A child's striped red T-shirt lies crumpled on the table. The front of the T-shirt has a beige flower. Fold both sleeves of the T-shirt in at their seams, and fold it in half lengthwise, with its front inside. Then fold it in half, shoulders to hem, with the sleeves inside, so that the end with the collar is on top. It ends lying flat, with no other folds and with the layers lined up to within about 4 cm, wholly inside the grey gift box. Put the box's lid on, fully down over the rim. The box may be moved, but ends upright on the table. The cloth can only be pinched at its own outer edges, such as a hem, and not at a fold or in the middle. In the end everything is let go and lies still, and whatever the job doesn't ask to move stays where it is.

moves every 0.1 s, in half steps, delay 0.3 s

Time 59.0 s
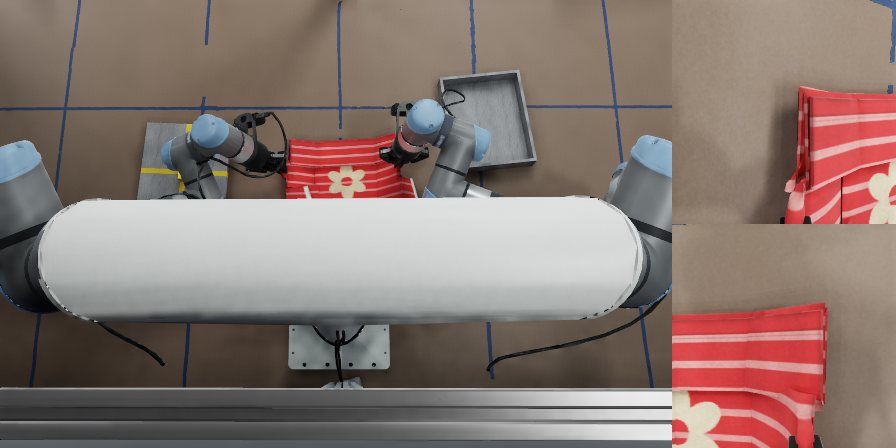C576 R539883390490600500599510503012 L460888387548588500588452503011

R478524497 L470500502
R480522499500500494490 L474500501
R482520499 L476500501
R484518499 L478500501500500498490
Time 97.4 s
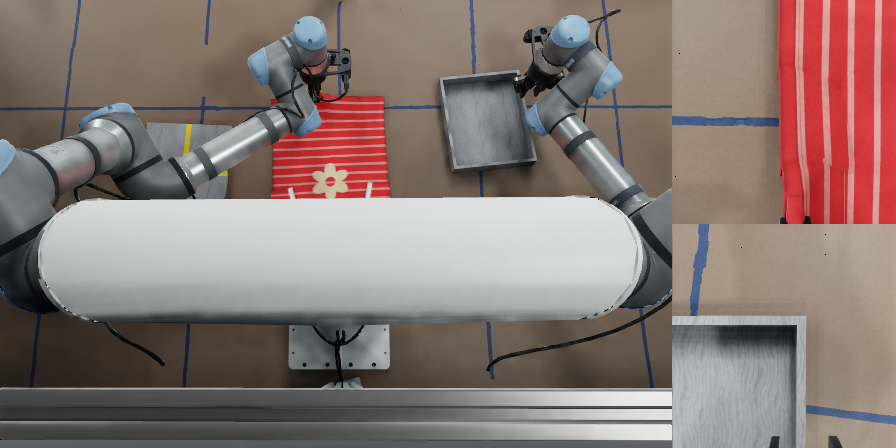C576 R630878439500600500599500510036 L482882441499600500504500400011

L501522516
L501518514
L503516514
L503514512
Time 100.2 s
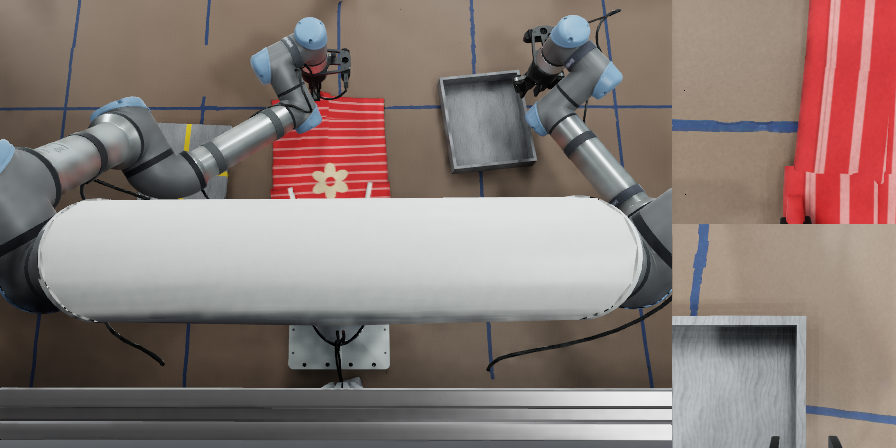C576 R630878439500600500599500510036 L482893447500600500504500400011

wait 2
L500500500500500500524
L500500498500500500524
L500500498500500500524
L500500498500500500524
L500500498500500500516
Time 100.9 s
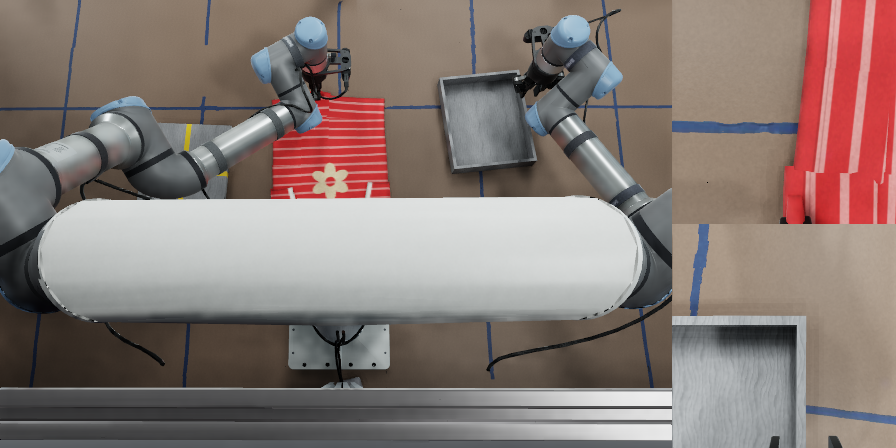C576 R630878439500600500599500510036 L482893448500600500504500400011

hold
hold
L498502498
L498502500
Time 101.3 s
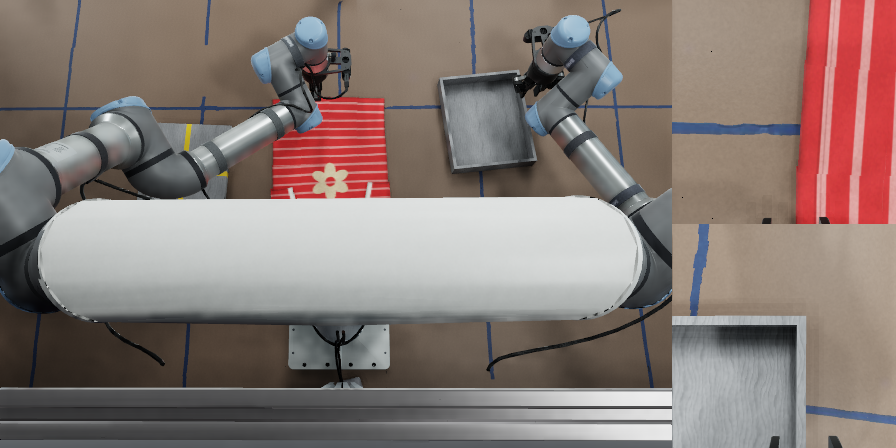C576 R630878439500600500599500510036 L482892448500600500503500400035

hold
hold
hold
hold
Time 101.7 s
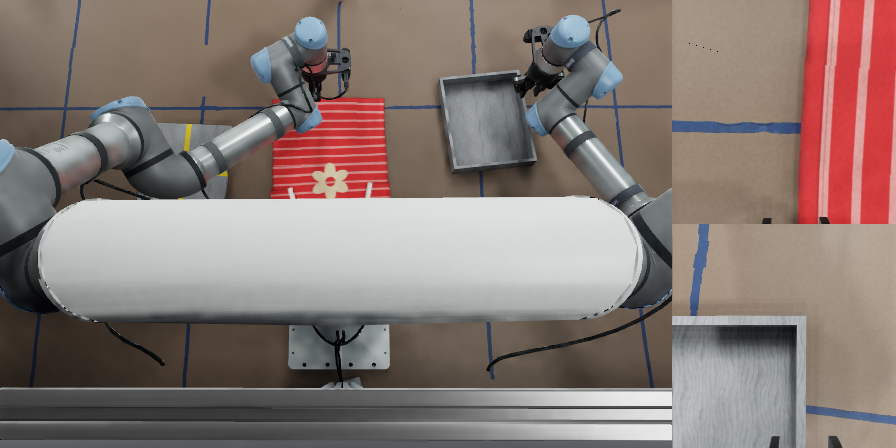C576 R630878439500600500599500510036 L482893447500600500504500400035

hold
L500466500
L502430500
L502396500
L498372502
L498396500
L498426500
L498456500
L498476500
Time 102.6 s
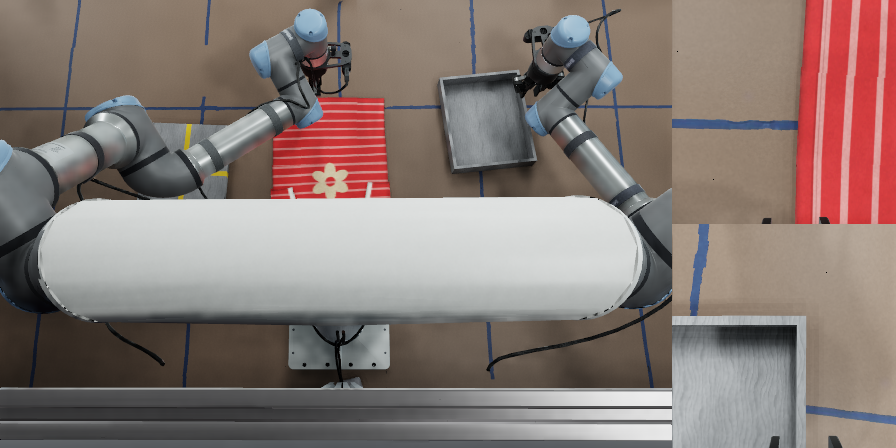C576 R630878439500600500599500510036 L482883447500600500504500400035

L498488502
L498492502
L498496502
hold
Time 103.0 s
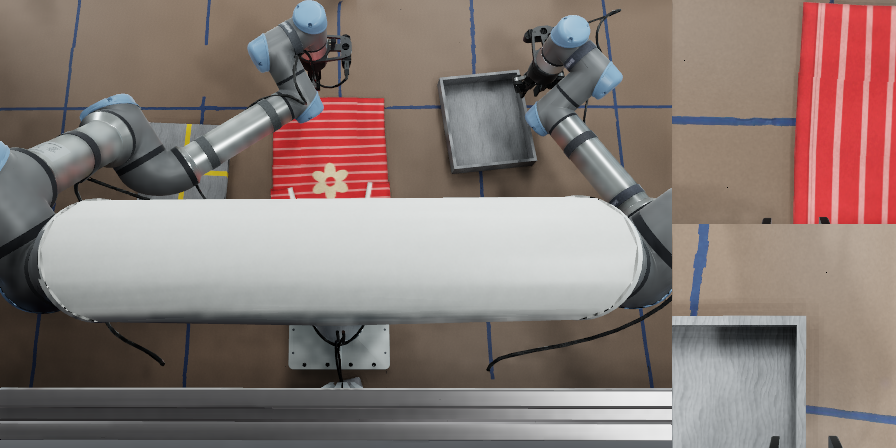C576 R630878439500600500599500510036 L482876447500600500504500400035

hold
hold
hold
L502502498
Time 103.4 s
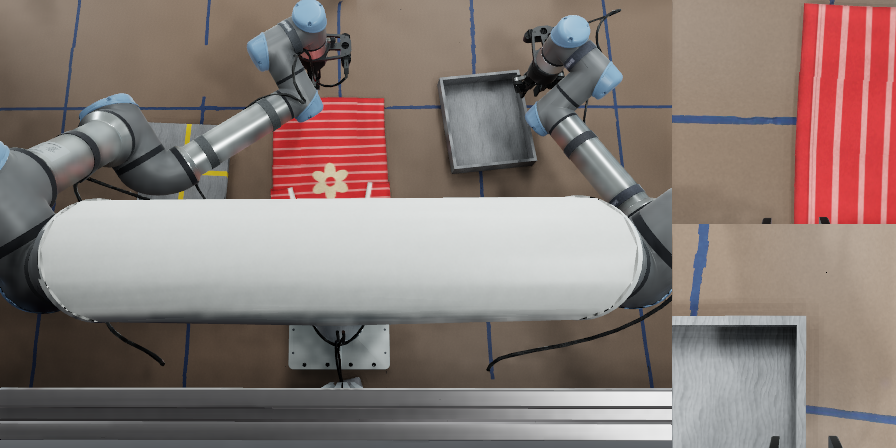C576 R630878439500600500599500510036 L482875448500600500504500400035

L508504494500496500500
L515506487500490500500
L525508477500482500500
L536510466500472500500
L548512458500464500500
L559512447500456500500
L569514438500450500500
L575514430500444500500
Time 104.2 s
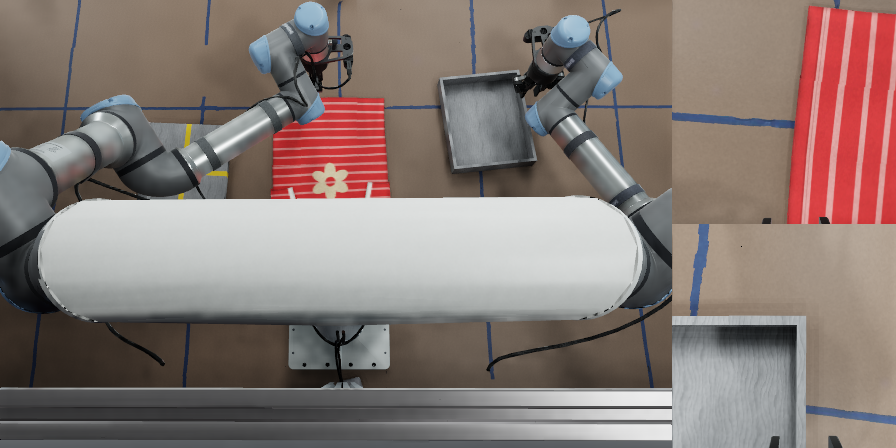C576 R630878439500600500599500510036 L483876446500600500511500401035

L580514424500438500500
L586514418500434500500
L590514411500430500500
L591514407500428500500
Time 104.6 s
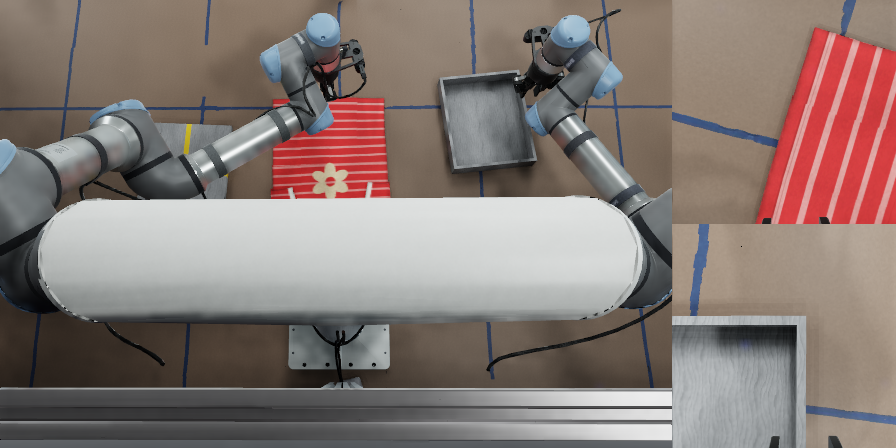C576 R630878439500600500599500510036 L490878439499600500531500405035

L593514401500424500500
L593512399500422500500
L593510395500422500500
L591508395502422500500
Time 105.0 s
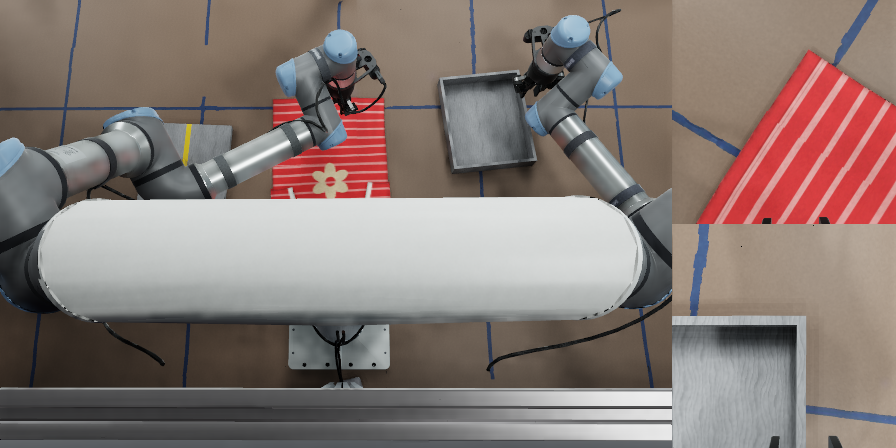C576 R630878439500600500599500510036 L500880429499600500557500418035

L589506395502424500500
L585504396502424500500
L581502398500428500500
L577502402500430498500
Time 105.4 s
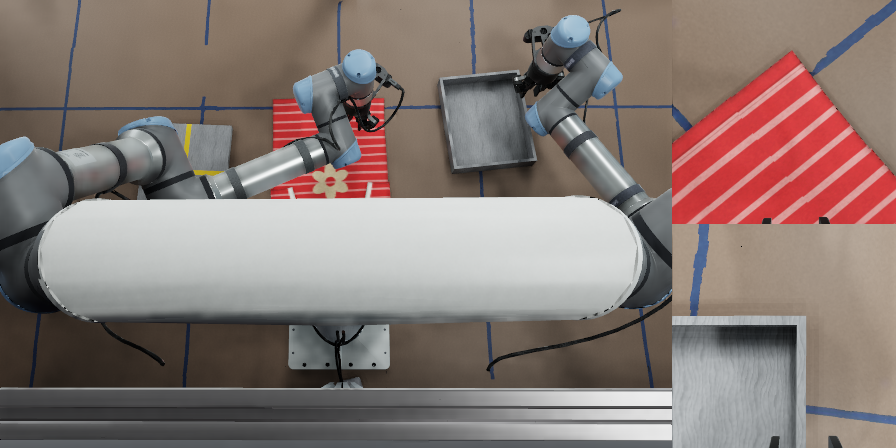C576 R630878439500600500599500510036 L511882417499600500580500440035

L571500408500434498500
L566500415500440498500
L558498421500446498500
L552496429500452500500
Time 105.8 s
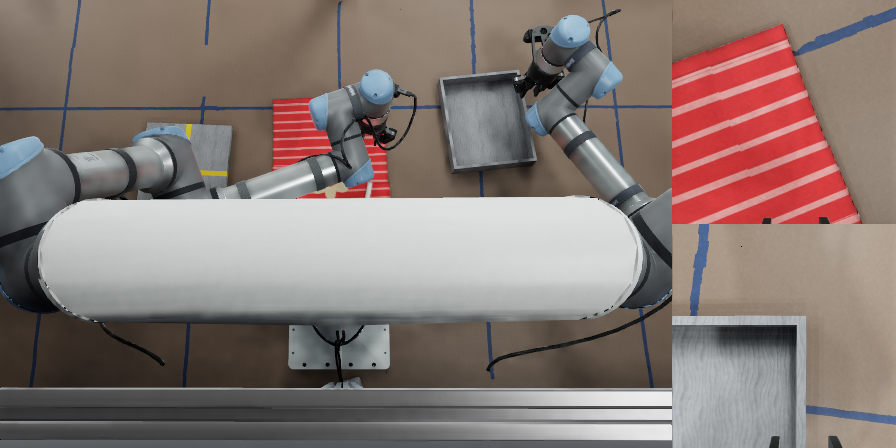C576 R630878439500600500599500510036 L520883405499600500595501468035

L543496440500460500500
L536496452500468500500
L528496465500478500500
L519496475500486500500
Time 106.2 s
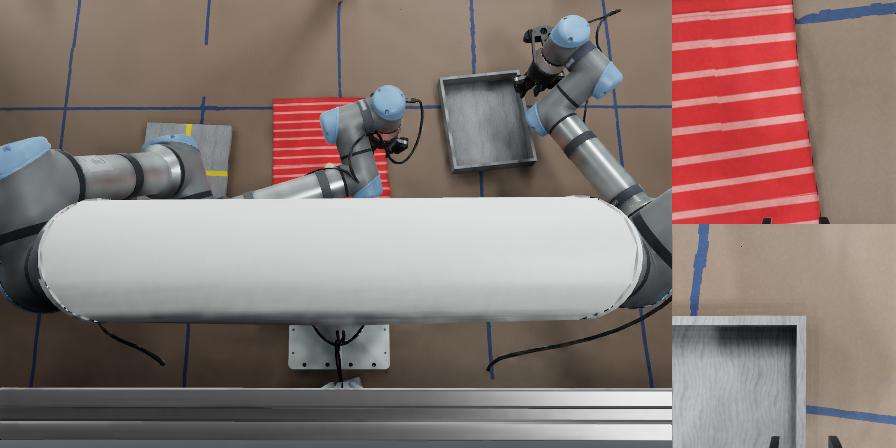C576 R630878439500600500599500510036 L527883396500600500600500491035

L513496483500492498500
L509496490
L508496494
L506498496
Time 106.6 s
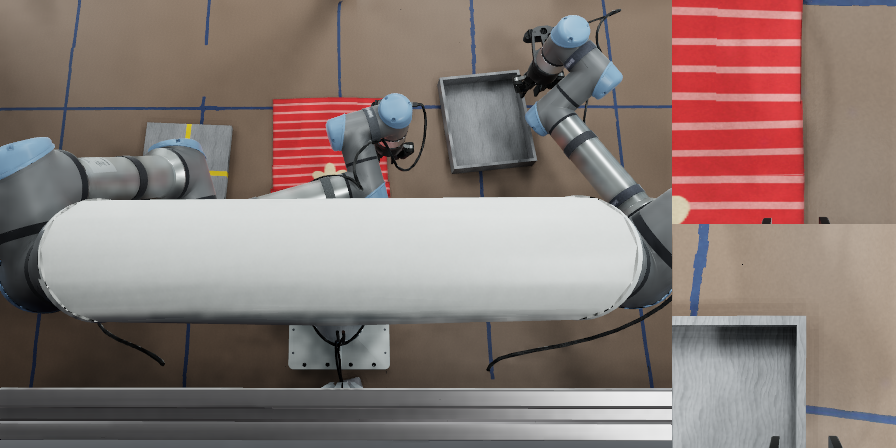C576 R630878439500600500599500510036 L530883392499600500600501502035

L504500496
L502500496
hold
hold
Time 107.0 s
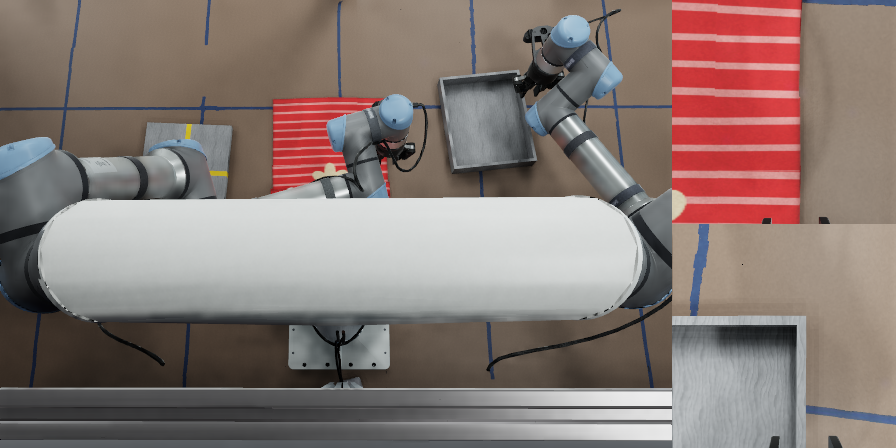C576 R630878439500600500599500510036 L530882391500600500600500503035

hold
hold
hold
L500512500
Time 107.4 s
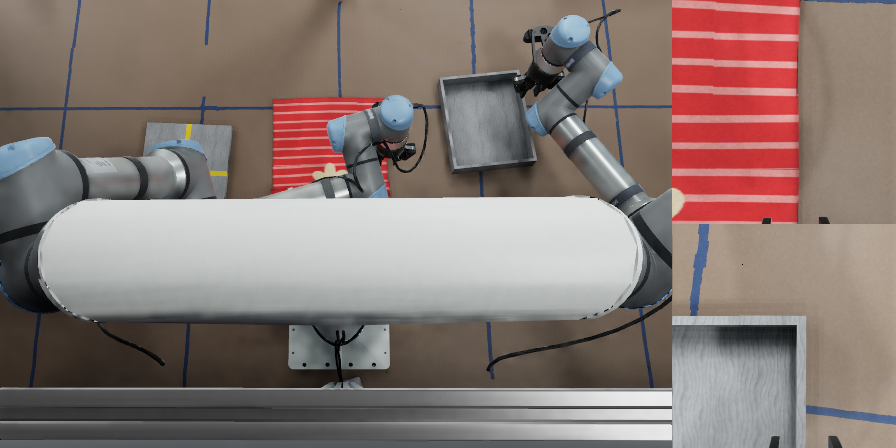C576 R630878439500600500599500510036 L531882390500600500600500503035

L500522500
L500530500
L500536502
L500536502
L500534502
L500532502
L502528500
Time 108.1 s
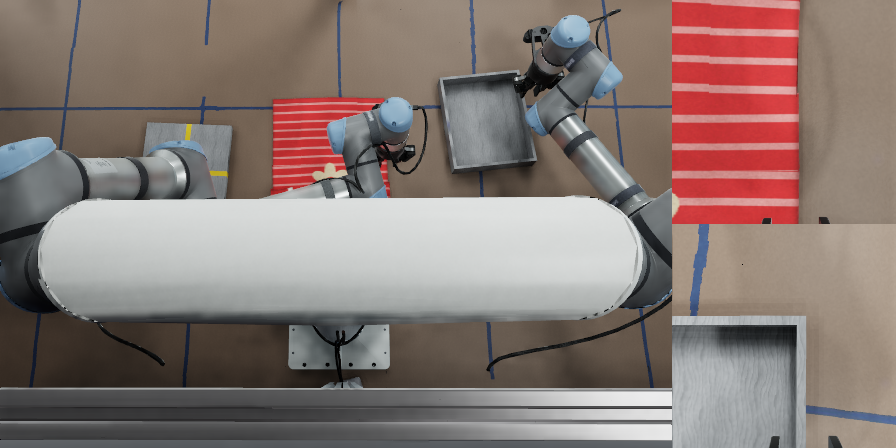C576 R630878439500600500599500510036 L531885390501600500600499503035

L502524500
L504522500
L504518502
L504516502
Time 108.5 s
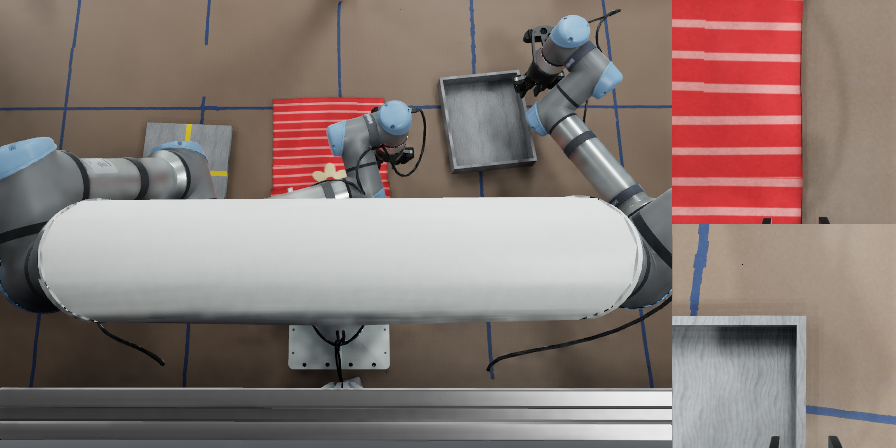C576 R630878439500600500599500510036 L530889390500600500600500503035

L502514502
L502514502
L502512502
L502510502
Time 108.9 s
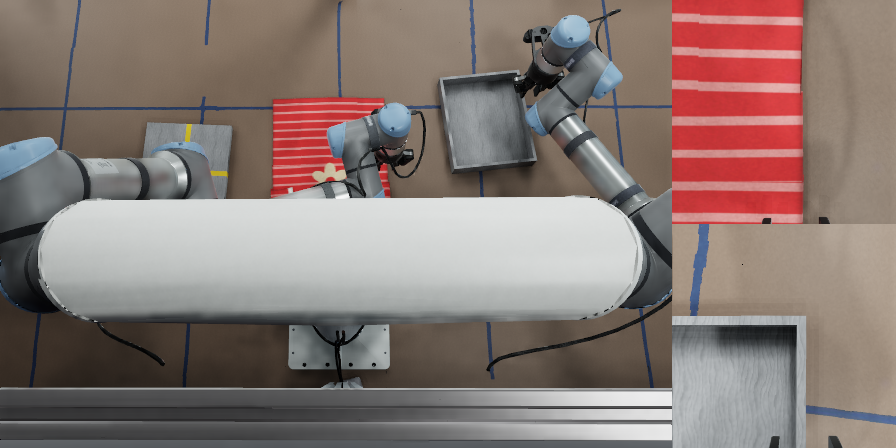C576 R630878439500600500599500510036 L530892390500600500600500503035

L502510502
L504508502
L504508502
L504508500
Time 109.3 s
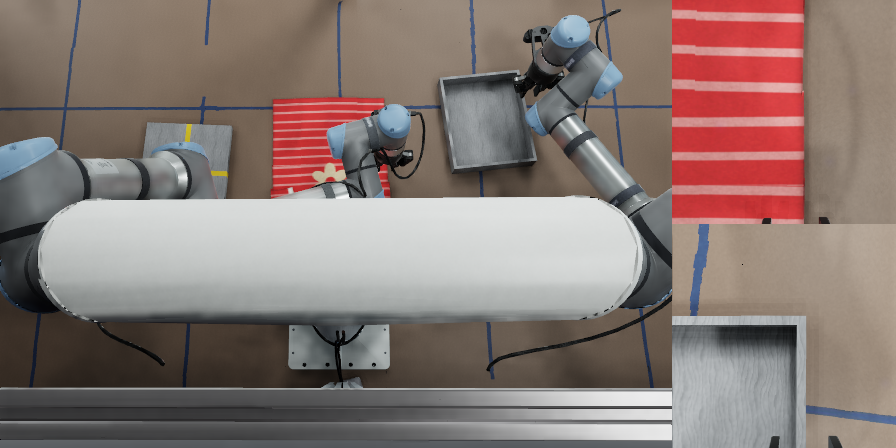C576 R630878439500600500599500510036 L530894390500600500600500503035

L502506500
L502506500
L502506502
L502506502
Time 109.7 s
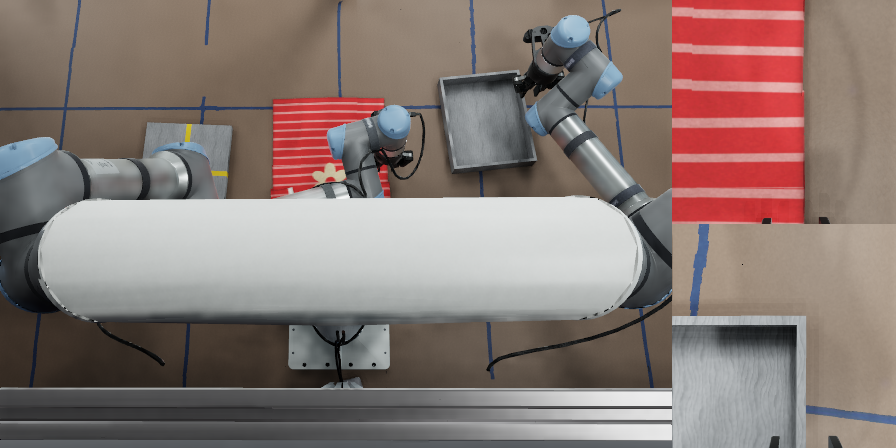C576 R630878439500600500599500510036 L530895390500600500600500503035

L502508502
L502506502
L504506502
L502504502
